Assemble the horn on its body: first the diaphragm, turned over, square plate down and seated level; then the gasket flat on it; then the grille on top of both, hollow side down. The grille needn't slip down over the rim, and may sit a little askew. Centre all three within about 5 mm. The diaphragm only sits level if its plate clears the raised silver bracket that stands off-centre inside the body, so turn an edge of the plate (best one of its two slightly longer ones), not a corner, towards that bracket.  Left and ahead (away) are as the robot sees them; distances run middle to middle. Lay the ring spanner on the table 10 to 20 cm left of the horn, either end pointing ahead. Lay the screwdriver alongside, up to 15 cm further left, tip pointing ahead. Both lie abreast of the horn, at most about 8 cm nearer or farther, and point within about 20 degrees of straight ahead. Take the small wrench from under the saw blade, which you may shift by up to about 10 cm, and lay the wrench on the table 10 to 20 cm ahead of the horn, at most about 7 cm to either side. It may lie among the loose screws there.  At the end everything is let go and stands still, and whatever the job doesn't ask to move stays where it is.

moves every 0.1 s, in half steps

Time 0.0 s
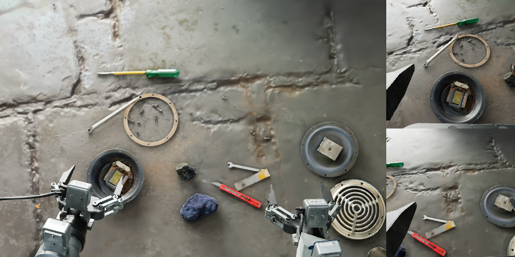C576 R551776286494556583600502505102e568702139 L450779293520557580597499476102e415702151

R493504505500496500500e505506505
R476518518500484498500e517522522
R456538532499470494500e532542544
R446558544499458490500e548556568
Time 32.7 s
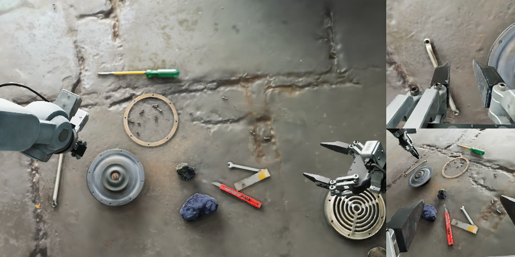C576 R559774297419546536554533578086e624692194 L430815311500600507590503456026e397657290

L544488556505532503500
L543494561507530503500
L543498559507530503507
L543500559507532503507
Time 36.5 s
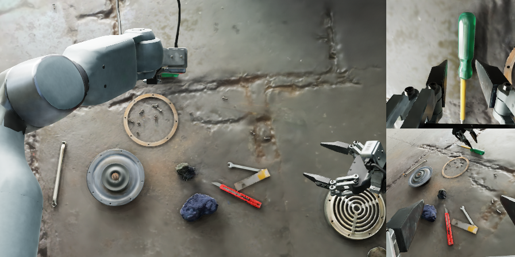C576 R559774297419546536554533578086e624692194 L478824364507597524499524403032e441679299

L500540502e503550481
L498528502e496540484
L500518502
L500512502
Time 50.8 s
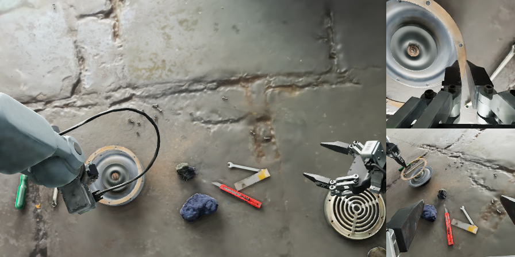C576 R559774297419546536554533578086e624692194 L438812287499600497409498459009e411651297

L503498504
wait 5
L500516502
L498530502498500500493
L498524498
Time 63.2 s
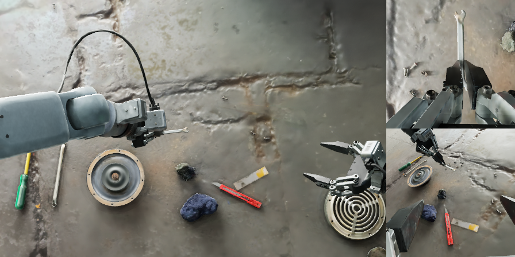C576 R559774297419546536554533578086e624692194 L480816321546588508514502401006e394682282

L435504527501484494495
L435504527501484494495
L433504528501484492495
L433502528501484492495
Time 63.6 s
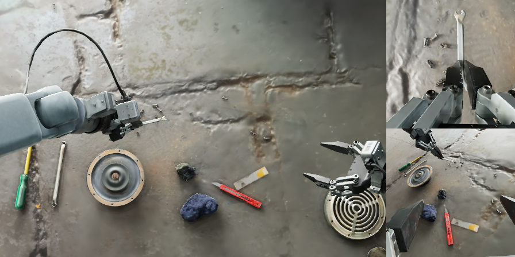C576 R559774297419546536554533578086e624692194 L467816327550585514525501403006e387681276

L431504528501484494495
L433504530501484494495
L433504530501484492495
L439510525501486494495
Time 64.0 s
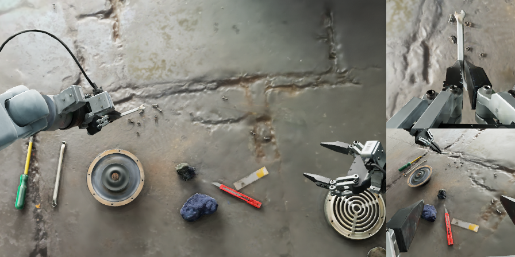C576 R559774297419546536554533578086e624692194 L454817333553582520536500407006e383682272

L445516522501486496495
L466528515499492496495
L477540509500496498495
L491550505
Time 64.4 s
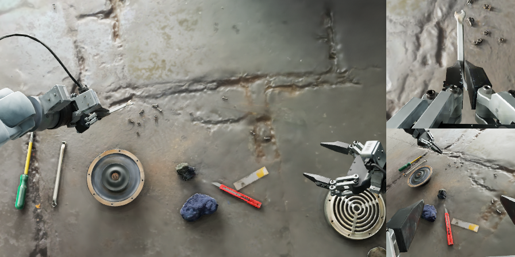C576 R559774297419546536554533578086e624692194 L448823335554581523541499409006e385686271

L496554501
L498542500
L496528503
L497518505
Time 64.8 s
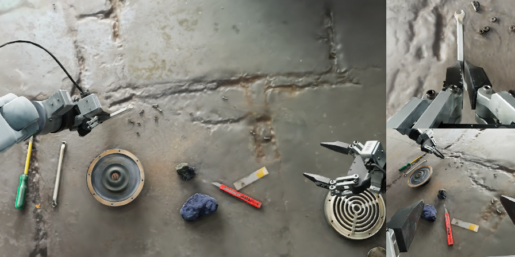C576 R559774297419546536554533578086e624692194 L447830335554581523541499409006e389691272

L500514502
L502506500500500500517
L502502500500500500517
L504500499500500500513
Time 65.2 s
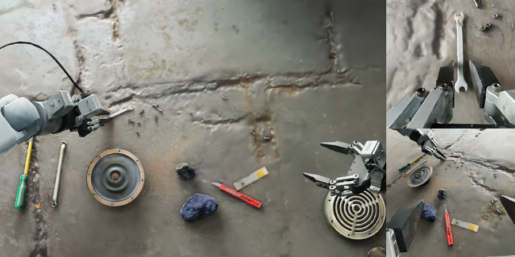C576 R559774297419546536554533578086e624692194 L447832335553581523541499409020e390693272

hold
hold
hold
hold
L500492502
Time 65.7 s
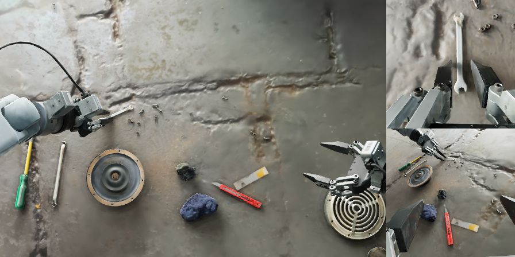C576 R559774297419546536554533578086e624692194 L447831335554581523541499409021e389692272

L500486502
L498456500
L498432498
L483420478495496493509
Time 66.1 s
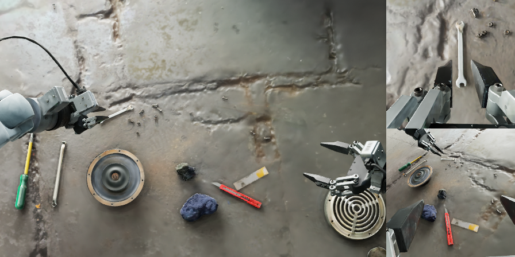C576 R559774297419546536554533578086e624692194 L446822335554581523542499409022e383685270

L471420456488492490509
L449426439484488488517
L453424436484486486512
L446428433482486486518
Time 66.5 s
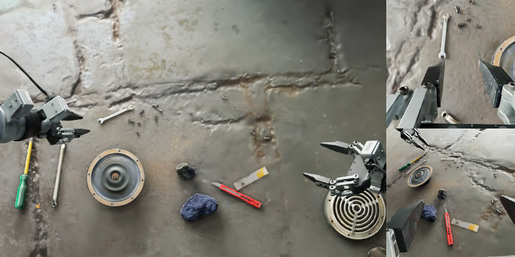C576 R559774297419546536554533578086e624692194 L435807323558579520549485414040e370673258

L448426433482486486512
L446426435484486486518
L446426433484486486512
L468458462491492491508
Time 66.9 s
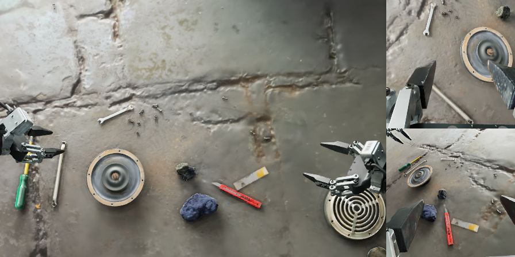C576 R559774297419546536554533578086e624692194 L423793310563576517556470422059e361663245

L493488491
L508498499
hold
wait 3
R515526494499502494500e499500496
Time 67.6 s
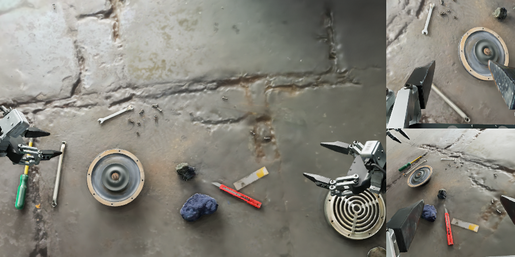C576 R560775297420547536554532578086e624692194 L423792309564575516555470423060e361662244

R555586476498506474500e500496488
R604650447495510452500e499492476
R638674418494508442500e500490470
R648660406496504442500e500488470
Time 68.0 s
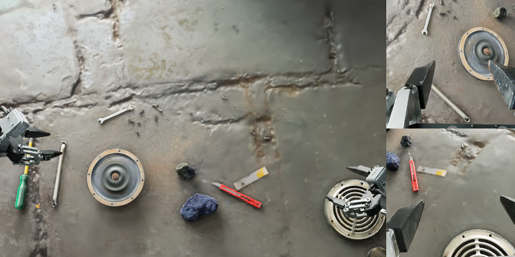C576 R582804286442572539565512575086e624690190 L423792309564575516555469423060e361662244

R633624410497500450500e500488474
R586574435497500468500e499490482
R535528473500500488500e501496492
R507504493
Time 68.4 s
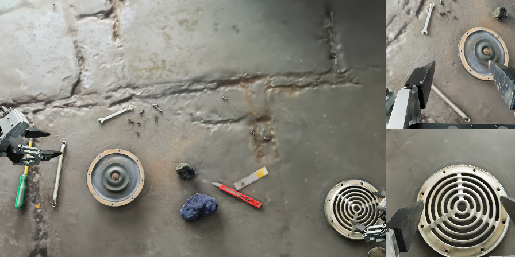C576 R596817276457582539566499575086e624689187 L423792309564575516555469423060e361662244

hold
hold
hold
hold
R500516500
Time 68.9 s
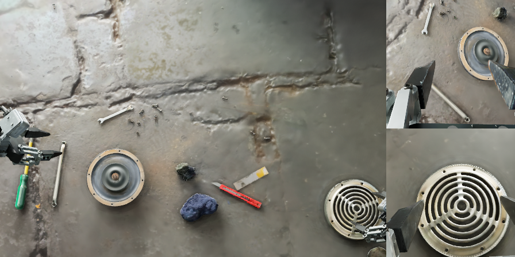C576 R597818276457582539566499575086e624689187 L423792309564575516555469423060e361662244

R502532502
R498524500
R502520500
R500522502
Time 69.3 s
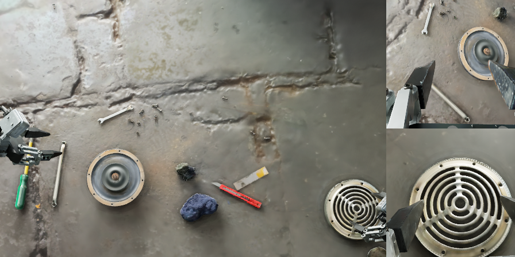C576 R597822276457582539566499575086e622693187 L423792309564575516555469423060e361662244

R498524500
R498514500
R500512500
R498514500
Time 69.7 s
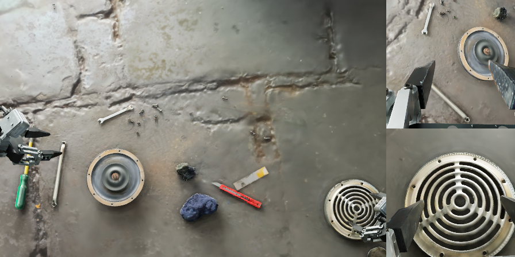C576 R597826276457582539566499575086e620696188 L423792309564575516555469423060e361662244

R496514499
R498512498
R498512500
R498510500
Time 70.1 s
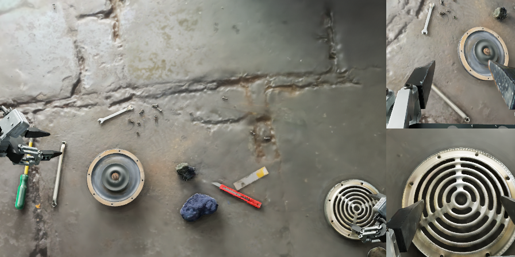C576 R597828276457582539566499575086e619698189 L423792309564575516555469423060e361662244

R496508501
R496506499
R496504499
hold
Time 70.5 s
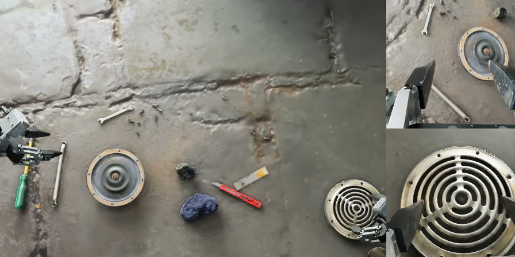C576 R597829276457582539566499575086e619699189 L423792309564575516555469423060e361662244

hold
hold
hold
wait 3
R500500500500500500484
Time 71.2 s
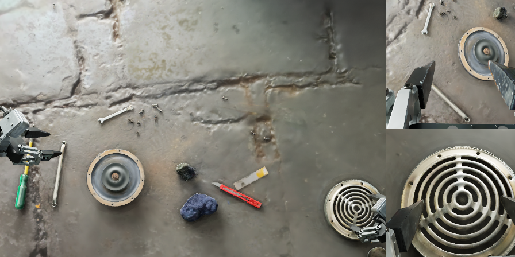C576 R597829276457582539566499575085e619699189 L423792309564575516555469423060e361662244

R500500500500500500484
R500500500498500500488
R500502498498500500490
R500502498500500500490
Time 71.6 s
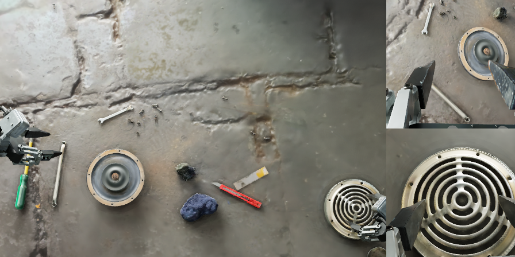C576 R597828276457582538566499575082e619699189 L423792309564575516555469423060e361662244

R502502498500502500490
R500500498
R500498498
R500490498
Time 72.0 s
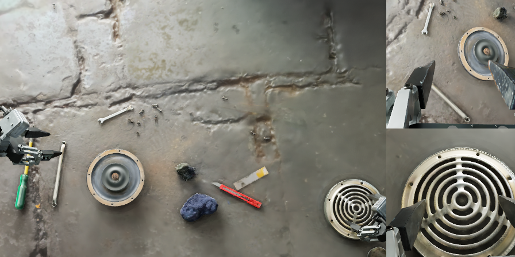C576 R597828276457582539567500575082e619698189 L423792309564575516555469423060e361662244

R502482498
R495452505
R487426510
R454420515502494500490
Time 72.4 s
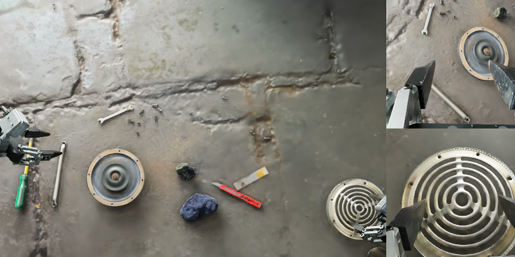C576 R595819275458583538567500574082e623691187 L423792309564575516555469423060e361662244

R423428515502492500490
R402430518502492502490
R397430517502494502490
R396428521503494504490
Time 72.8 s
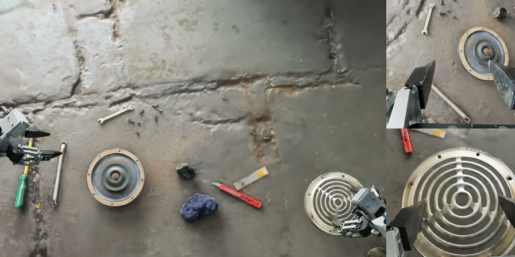C576 R578807277457583536564500577082e626684186 L423792309564575516555469423060e361662244

R398428519503492504490
R402428520504492501490
R400430518502494502490
R397428517502494502490
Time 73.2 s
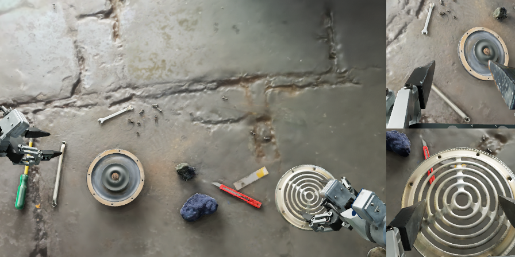C576 R559795280456583534561500579082e627683187 L423792309564575516555469423060e361662244

R396426521504492501490
R395428517502492502490
R398428519502494502490
R435452515505496503490
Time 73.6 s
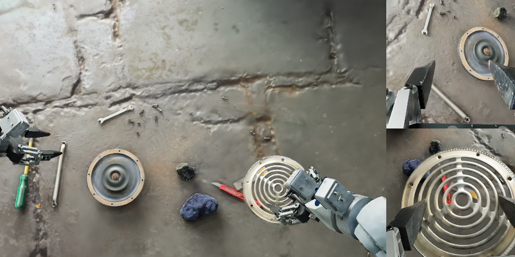C576 R541783282455583533558500581082e625688189 L423792309564575516555469423060e361662244

R473478508
R498496502
Re505494507
R501496504
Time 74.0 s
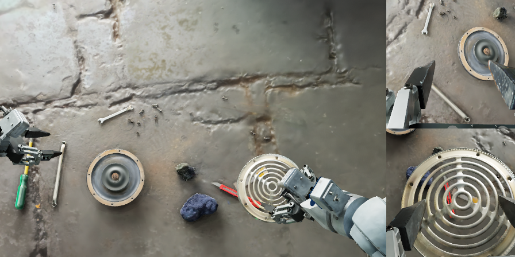C576 R539782283454582534558499581082e625688189 L423792309564575516555469423060e361662244

R501496504
hold
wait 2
R494500503e499504504
R481508507499504504490e493516509
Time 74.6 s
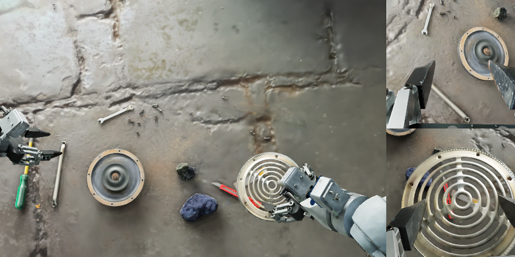C576 R538781284453582534558499581082e625689190 L423792309564575516555469423060e361662244

R459518512497508510490e486534514
R440528517496510515490e477550521
R418532522495510519490e470562532
R394534525493510521490e462570548
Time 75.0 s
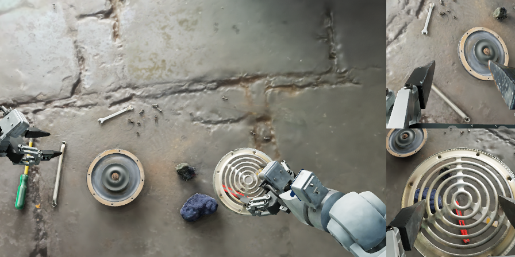C576 R524786287446577535563509577082e620699196 L423792309564575516555469423060e361662244

R374536526493508519490e454574563
R356536522492504517490e446574578
R343534516492498515490e441570595
R336532509492492513490e435560608
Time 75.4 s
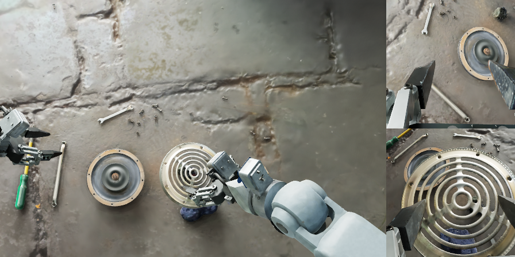C576 R493792291437571532563522575082e608713212 L423792309564575516555469423060e361662244

R337530503495490507490e430546621
R348532497498486498490e425532630
R363532489499480492490e422516632
R387536490504480487490e422500630
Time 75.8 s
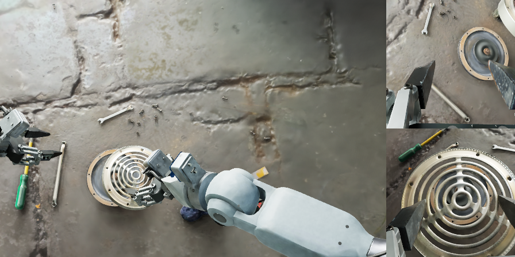C576 R463797291435572524555523580082e593719237 L423792309564575516555469423060e361662244

R415540496509480480490e425484624
R441542500511480476490e427474613
R463540511513482476490e431466601
R483538521515486478490e441464583
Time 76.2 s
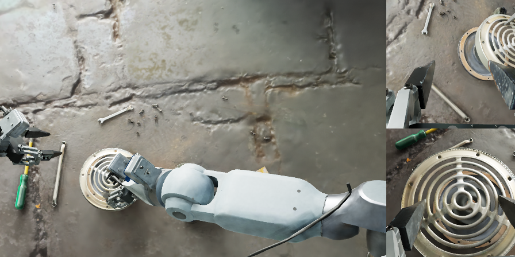C576 R451805291443579522547509588082e579714259 L423792309564575516555469423060e361662244

R495532525515488480490e451466566
R501522522512492484490e464472547
R505514518509496491490e478482527
R503506508503498495490e492492511
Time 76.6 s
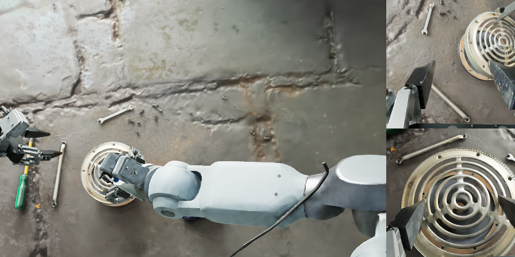C576 R450809294449582525543499590082e573710267 L423792309564575516555469423060e361662244

R502504502
hold
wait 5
R499514496
R497524494
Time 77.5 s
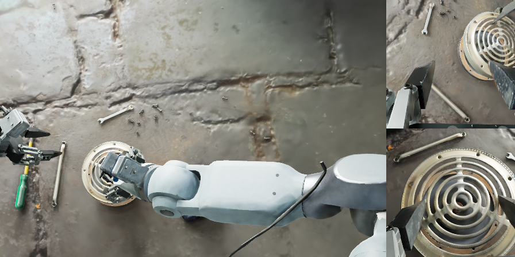C576 R450810295450582525543499590082e572710268 L423792309564575516555469423060e361662244

R499528490
R499524492
R499516496e489496508
R498514498e489494510
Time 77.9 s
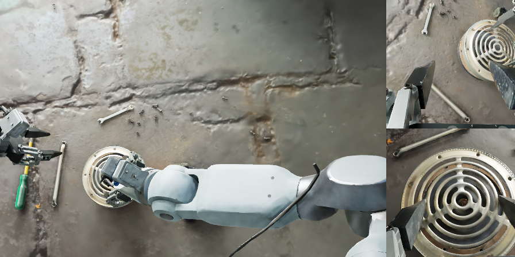C576 R450814293449583525543499590082e570711268 L423792309564575516555469423060e361662244

R500512502
R502516502
R500510498
R499508496
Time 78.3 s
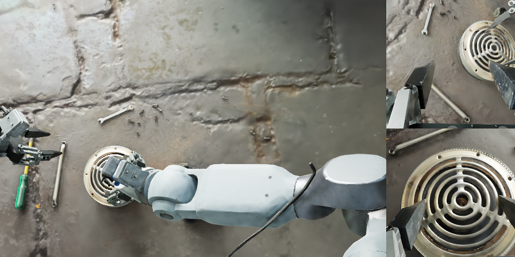C576 R450816294450583525543499590082e569711268 L423792309564575516555469423060e361662244

R498508498
R500508498
R500504498
hold
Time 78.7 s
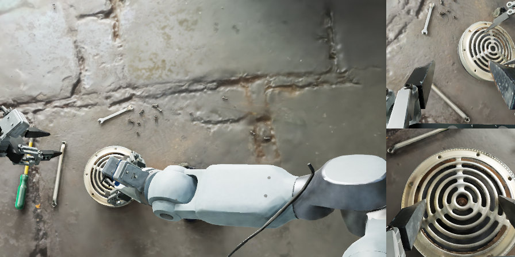C576 R450817294450583525543499590082e568711268 L423792309564575516555469423060e361662244

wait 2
R500506498
R500510498
R500508498500500500514
hold
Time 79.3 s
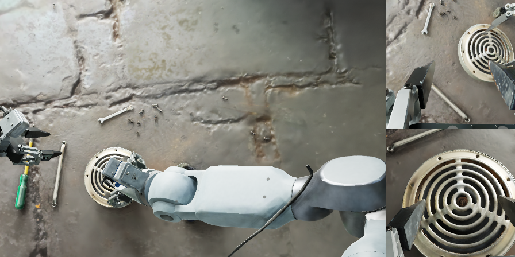C576 R450819293449582525543499590087e568711267 L423792309564575516555469423060e361662244

hold
R500502500500500498493
R502502500500500498491
R502500500500500500493
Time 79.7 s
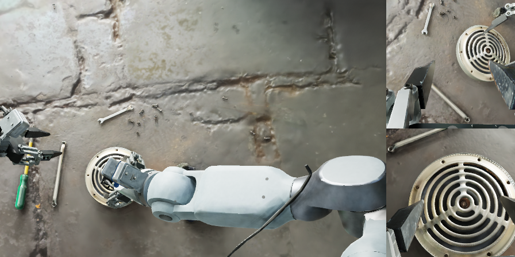C576 R450819293450583525543499590086e568711268 L423792309564575516555469423060e361662244

hold
hold
hold
hold
R500494500
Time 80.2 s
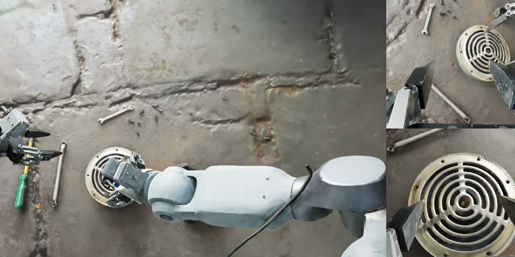C576 R450819293450583525543499590085e568711268 L423792309564575516555469423060e361662244

R500486502
R506448499
R512412498
R513386492
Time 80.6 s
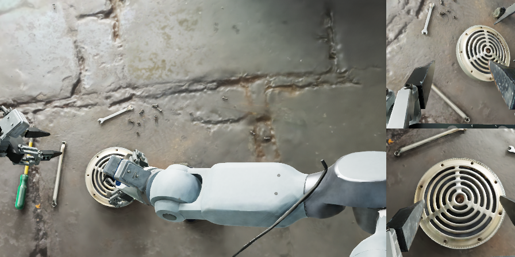C576 R453808293451583525543498590085e573707269 L423792309564575516555469423060e361662244

R516378486
R507422491e526456525
R495468497e501472522
hold
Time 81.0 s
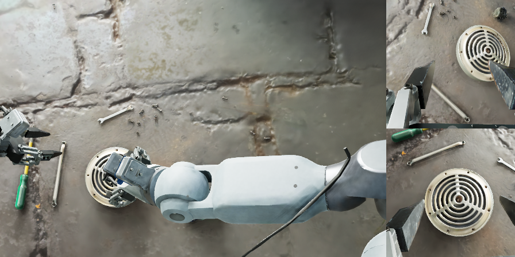C576 R455795291450583525543499590085e579701272 L423792309564575516555469423060e361662244

hold
hold
hold
hold
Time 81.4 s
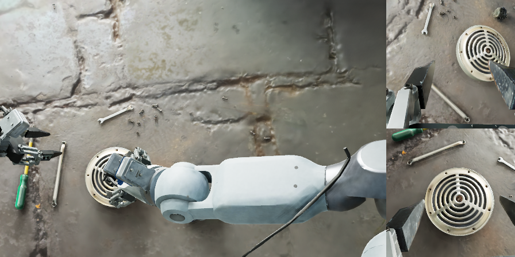C576 R455795291450583525543499590085e579701272 L423792309564575516555469423060e361662244

hold
hold
hold
hold
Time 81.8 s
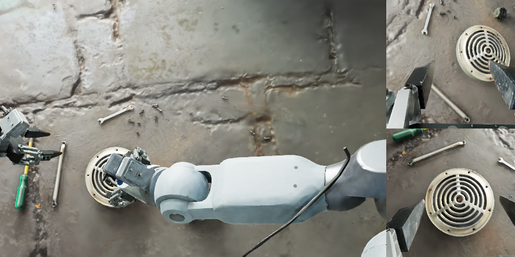C576 R455795291450583525543499590085e579701272 L423792309564575516555469423060e361662244

hold
hold
hold
hold
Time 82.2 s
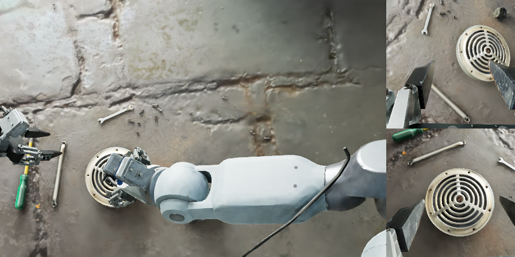C576 R455795291450583525543499590085e579701272 L423792309564575516555469423060e361662244

done
